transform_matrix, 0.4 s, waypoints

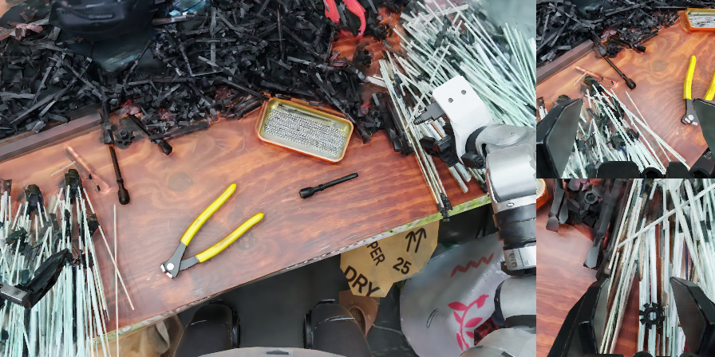R 362 -242 61, 49 21 -85, 55 -83 11, 45. L 165 277 183, 76 -31 -58, -35 -93 4, 81. Camera 74 2 738, 30 1 -95, 2 -100 0
right matrix: 0.682 0.547 0.486 0.362 0.516 -0.831 0.211 -0.242 0.519 0.107 -0.848 0.061; gripper: 0.045
left matrix: 0.552 -0.354 0.755 0.165 -0.170 -0.934 -0.314 0.277 0.817 0.045 -0.575 0.183; gripper: 0.081

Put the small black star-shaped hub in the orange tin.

right matrix: 0.815 0.325 0.479 0.347 0.274 -0.946 0.176 -0.275 0.510 -0.012 -0.860 0.050; gripper: 0.046
left matrix: 0.551 -0.354 0.755 0.165 -0.171 -0.934 -0.314 0.277 0.817 0.044 -0.575 0.183
